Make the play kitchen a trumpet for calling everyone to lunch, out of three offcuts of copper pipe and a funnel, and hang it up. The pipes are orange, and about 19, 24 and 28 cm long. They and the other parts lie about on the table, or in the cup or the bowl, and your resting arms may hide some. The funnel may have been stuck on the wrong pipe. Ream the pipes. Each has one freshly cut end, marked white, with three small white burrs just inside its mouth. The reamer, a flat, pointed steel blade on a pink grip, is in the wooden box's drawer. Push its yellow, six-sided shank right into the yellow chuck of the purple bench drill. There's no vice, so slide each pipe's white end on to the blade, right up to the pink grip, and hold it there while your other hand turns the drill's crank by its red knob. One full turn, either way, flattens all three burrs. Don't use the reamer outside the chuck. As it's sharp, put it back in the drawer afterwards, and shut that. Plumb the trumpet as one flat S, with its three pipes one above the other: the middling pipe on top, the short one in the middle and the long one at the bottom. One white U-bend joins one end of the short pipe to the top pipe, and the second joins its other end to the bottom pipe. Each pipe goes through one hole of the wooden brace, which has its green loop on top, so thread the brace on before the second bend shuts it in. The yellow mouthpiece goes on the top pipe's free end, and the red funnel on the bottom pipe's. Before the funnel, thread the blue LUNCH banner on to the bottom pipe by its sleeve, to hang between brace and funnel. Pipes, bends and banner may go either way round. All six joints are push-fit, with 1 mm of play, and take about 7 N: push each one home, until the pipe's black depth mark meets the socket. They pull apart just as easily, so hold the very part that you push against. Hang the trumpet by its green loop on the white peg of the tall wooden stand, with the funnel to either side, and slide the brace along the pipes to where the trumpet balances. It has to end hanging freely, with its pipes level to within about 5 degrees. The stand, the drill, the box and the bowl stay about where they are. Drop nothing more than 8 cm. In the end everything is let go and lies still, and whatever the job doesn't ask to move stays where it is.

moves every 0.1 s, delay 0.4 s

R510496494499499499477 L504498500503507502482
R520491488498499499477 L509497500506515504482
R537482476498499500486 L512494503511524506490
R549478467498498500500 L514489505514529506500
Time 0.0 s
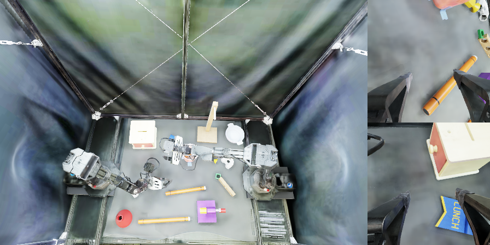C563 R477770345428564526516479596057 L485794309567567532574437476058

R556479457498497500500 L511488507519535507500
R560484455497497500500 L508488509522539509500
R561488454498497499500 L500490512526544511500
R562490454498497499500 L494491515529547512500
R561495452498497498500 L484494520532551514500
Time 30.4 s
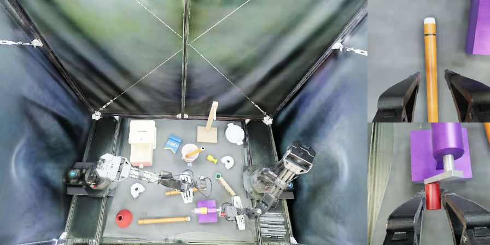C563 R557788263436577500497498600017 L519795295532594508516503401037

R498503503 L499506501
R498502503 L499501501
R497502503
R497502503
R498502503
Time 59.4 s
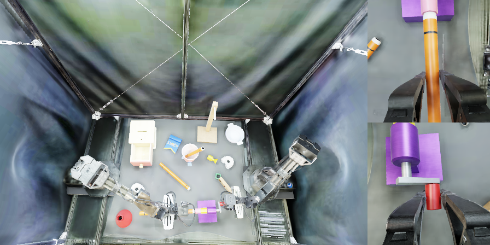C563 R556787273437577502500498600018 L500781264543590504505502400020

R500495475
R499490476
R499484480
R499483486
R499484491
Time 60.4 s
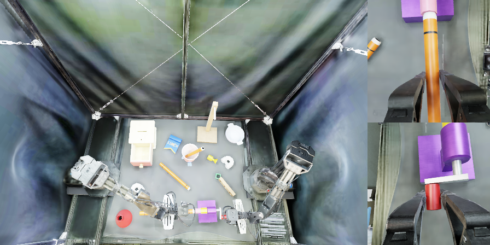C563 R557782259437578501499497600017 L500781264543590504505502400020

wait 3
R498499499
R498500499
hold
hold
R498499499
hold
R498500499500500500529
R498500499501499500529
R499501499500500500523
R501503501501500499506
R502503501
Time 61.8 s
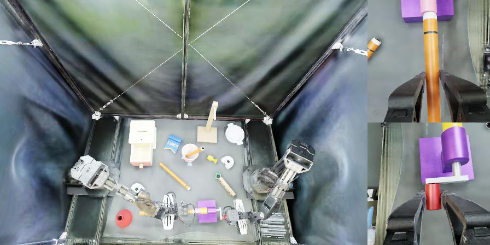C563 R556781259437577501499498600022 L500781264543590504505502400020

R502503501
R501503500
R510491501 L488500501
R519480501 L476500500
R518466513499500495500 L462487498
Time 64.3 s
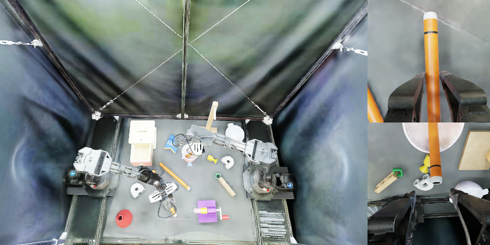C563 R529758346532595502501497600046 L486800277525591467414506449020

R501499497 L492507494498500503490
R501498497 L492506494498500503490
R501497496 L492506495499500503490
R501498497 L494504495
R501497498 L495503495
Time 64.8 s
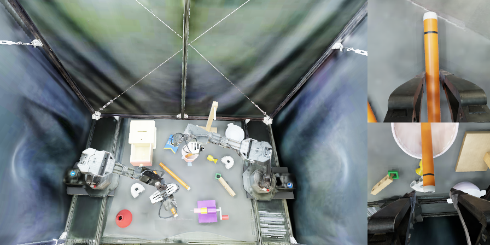C563 R529759347532595503501496600046 L486802277526591466414506449020

R501496499 L497501496
R500496499 L498501497
R500497499
R501498499
hold
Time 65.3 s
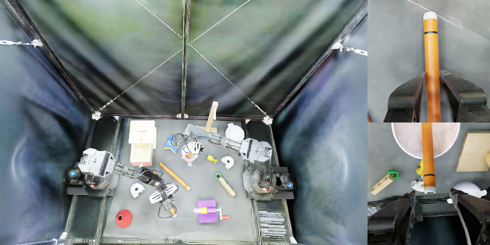C563 R529759346532595503501497600046 L484803276524591466414504449020

hold
hold
hold
hold
R499509500500500500494
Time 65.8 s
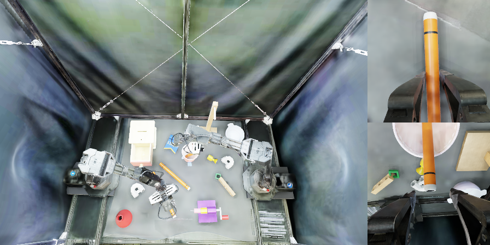C563 R529759346531595503501497600046 L484803276524591466414503449020

R499518499499499499494
R499526498
R500531499
R500530499
R500526500
R500518500
R500512500
R500509500
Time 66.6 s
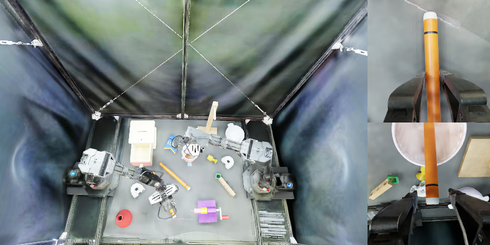C563 R529767346530595503499497600040 L484803276524591466414503449020

R501508500
R501507500
R500507500
R500505500
R500503500
hold
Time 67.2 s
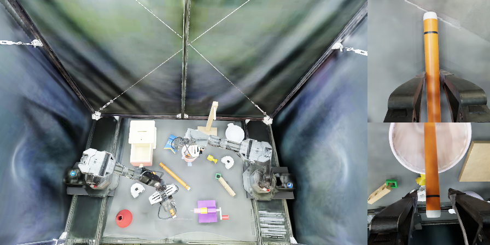C563 R529770346531595503499497600040 L484803276524591466414503449020

hold
hold
hold
hold
R500499499500500500460 L500500500500500500517
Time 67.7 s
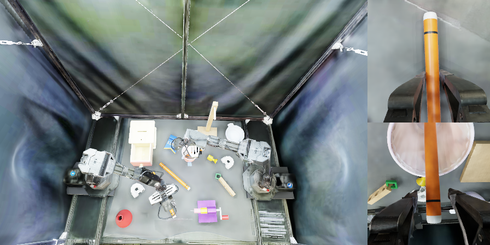C563 R529772346532595502500498600040 L484803276524591466414503449020

R500500500500500500460 L500499501500499500517
R500499500500500500474 L500499501500500500514
R500499500500500500484
R500499500500500500484
R499500500500500500484
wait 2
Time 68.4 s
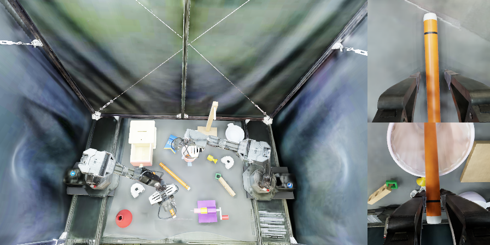C563 R529772346532595502500498600017 L484803276524591466414503449035

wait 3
R500490500 L501487499
R501482500 L501475500
R503467499 L504452501498493498500
R504457499 L507435503497487496500
R506446499 L511425510497481495500
R507441499 L515423517497478494500
R509440499 L519424525497475494500
R509440500 L522425531497473493500
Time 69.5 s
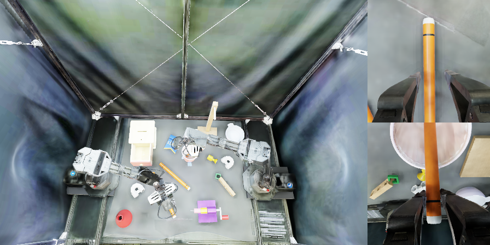C563 R530762345534594501500499600017 L484788276526591466420501440035

R522454498501500514490 L526429538497470492500
R534468496501500525490 L529433542497468491500
R541489483502500536490 L535445545498466490500
R544507472501501539490 L539455549499465490500
R528521453501500542490 L539474543500470491500
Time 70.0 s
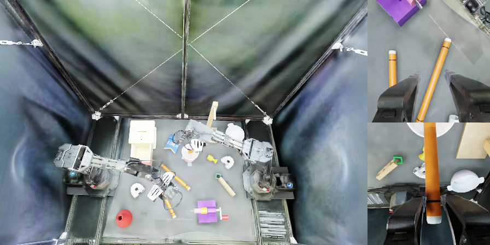C563 R533742344531595502499498600017 L491761285542587475447501415035

R513529441500499542490 L538491537501474492500
R495532438500499538490 L531504525501483495500
R485532439499498533490 L525508516502491496500
R482529452499499527490 L516504510502496497500
R482526463500499523490 L510500507
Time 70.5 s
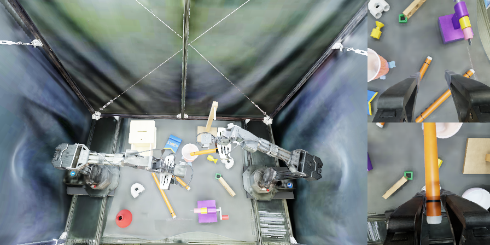C563 R547741329471595506501495600017 L505746302557582497494500400035

R487521479501499517490 L507497505
R491517488501499513490 L506497504
R496513496501500507490 L506497505
R498510500 L504498504
R500509500 L503498503
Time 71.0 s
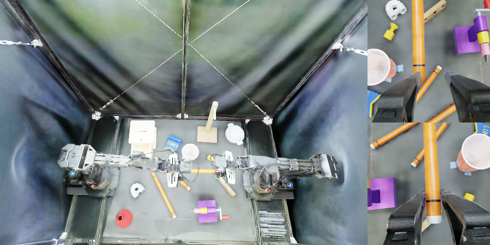C563 R540751308434575504502496600017 L510749305559581502501502400035

R500507500 L501500502
R500507500
R500507500
R500506500
R500505500
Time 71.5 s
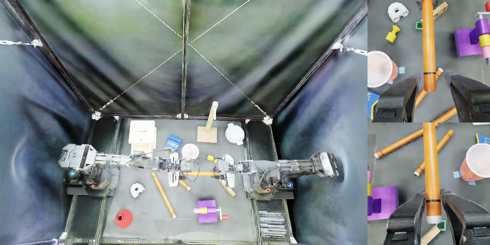C563 R539752308429570505502495600017 L511748306560580503502502400035

R500503500
hold
hold
hold
hold
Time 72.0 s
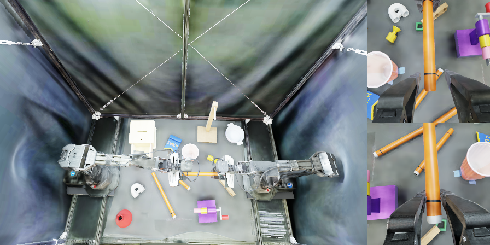C563 R539754308429570505502495600017 L511748306560580503502502400035

L506506501500501500500
L512513502501502501500
L514516503
L512515501
L508507500
L504502499
L502500499
L502499499
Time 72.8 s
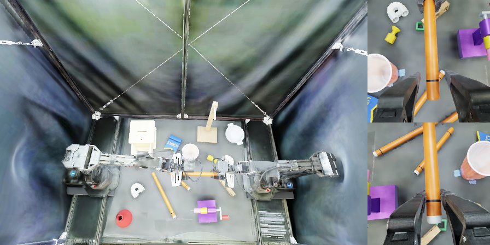C563 R539754308429571505502495600017 L515753307560580503501503400035

L502499499
hold
hold
hold
hold
hold
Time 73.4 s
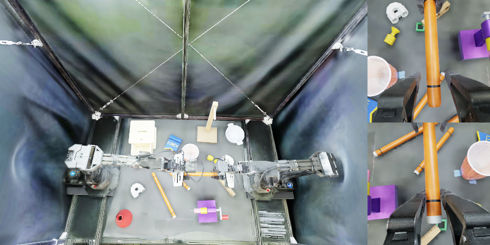C563 R539754308429571505502496600017 L516754307560580503501503400035

hold
L500501499501500500464
L499503497500500500464
L499503497500500500479
L499502497500500500481
L500502497500500500481
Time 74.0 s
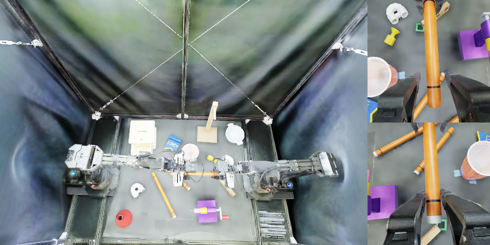C563 R539754308429571505502496600017 L516753307560580503500504400021

L500503498500500500481
L500502498
L499502497
L499502498
L499501498
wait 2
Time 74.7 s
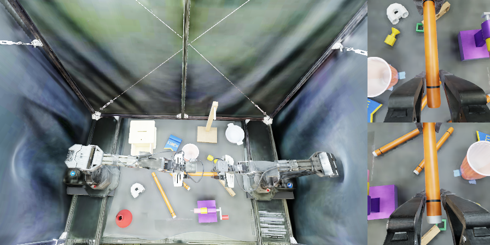C563 R539754308429571505502495600017 L516754307560580503501504400019

hold
R499499500500500500524
R500499500500500500524
R499498500500500500519
hold
hold
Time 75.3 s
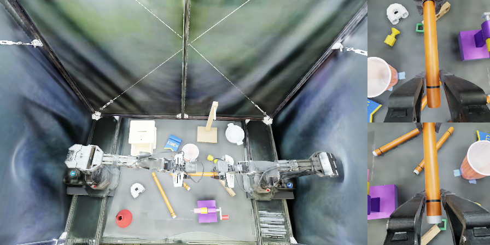C563 R539754308429571505502495600020 L516754307560580503501504400019

hold
hold
R509490500
R519480500
R532481489500499500500
R541486477499498499500
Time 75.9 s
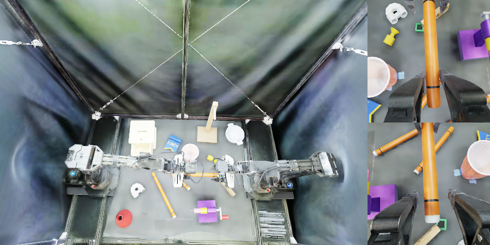C563 R539754308430571505502495600039 L516754306560580503500504400019

R538507460500496496500
R533529451501496493500
R523540442503495492500 L489499493
R516542438504495494500 L478499486
R514541440505496496500 L462500471
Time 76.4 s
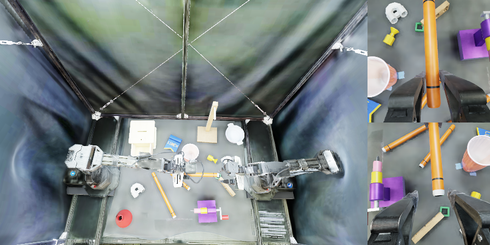C563 R552747300430571503503500600039 L516754306560580503500504400019

R514539444505497498500 L451505459500500498490
R513533454505498500500 L445512451
R511529462505498501500 L444517448501501499490
R507522474503498501500 L447523446502501499490
R503517482503498501500 L451526446502500499490
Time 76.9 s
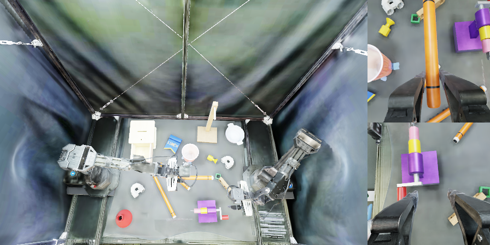C563 R560765269438578499499501600039 L501756296560580504503502400019

R500508491 L457531448
R499503497 L462535451503501499490
L477539466504501500490
L490541476504501500490
L503536491504500501490
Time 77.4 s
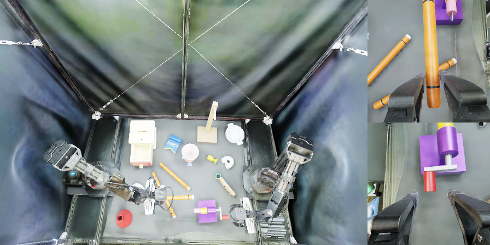C563 R563773259438579501498498600039 L478766271561579503506500400019

L509530498503501501490
L508519502503501501490
L505512505
R500501502 L502508506
L502507506
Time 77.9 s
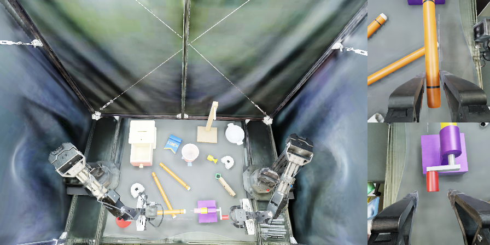C563 R563773259438578500498498600039 L475778262561579504505501400019

L502507506
L502507506
L501505504
L500503502
L500501502
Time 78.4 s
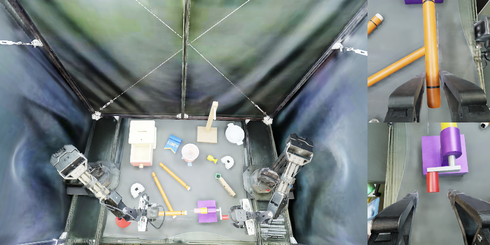C563 R563773259437578500497498600039 L476779262561579504505502400019

hold
hold
hold
hold
hold
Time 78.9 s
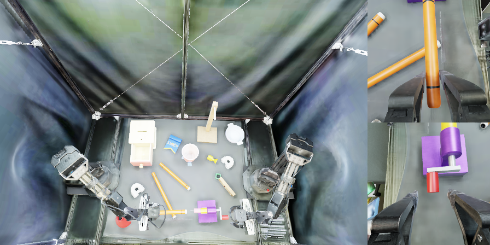C563 R563773259437578501497497600039 L476781264560579506506503400019

L503499501
L505497501
L508496500
L511496498
L512495497
L511494496
L509494496
L507494495
L506495495
L504495495
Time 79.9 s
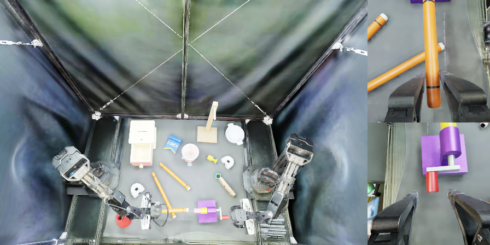C563 R563773259437578501497497600039 L479781265560580507506504400019

L504494496
L504494496
L504495496
L503496497
L502497498
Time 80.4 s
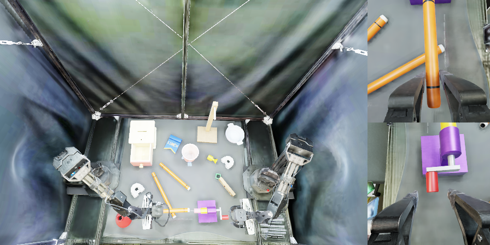C563 R563773259437578501497497600039 L480781265559580507506504400019

hold
L501499499
hold
hold
hold
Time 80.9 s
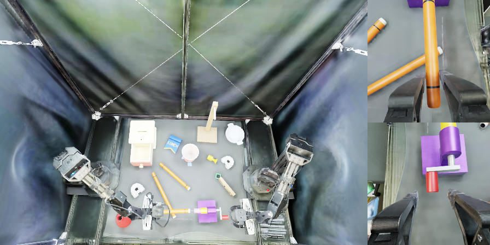C563 R563773259437578500497497600039 L481780264560579506506503400019

hold
R498502500
R496505500 L501499500500499501490
R495507501
R494508502 L502500501
R494509502
R494509501 L501500499
R496507502500500501500
R495507501 L502500499
R495508501 L502500500
R494509501 L503501501
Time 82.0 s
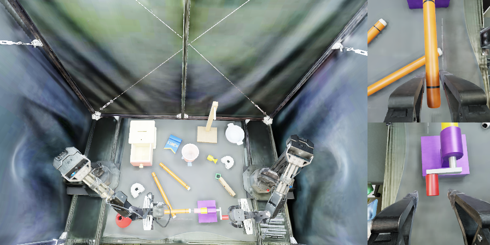C563 R561776259437578500497498600039 L481780264560580506506503400019

R494508501 L503501500
R495507501 L503500500
R496506501 L505500499
R497505501 L506500499
R497505501 L508500499
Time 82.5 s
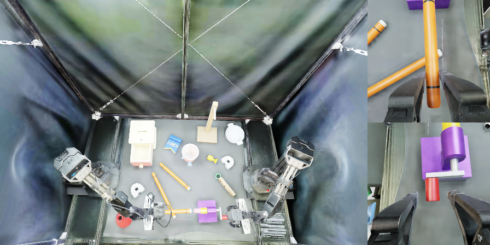C563 R559778259436577499497498600039 L482780264560580506506503400019

R497505501 L509500501
R497504501 L509500500
R497504501 L508500500
R498503501 L505500499
R499503501 L504499501
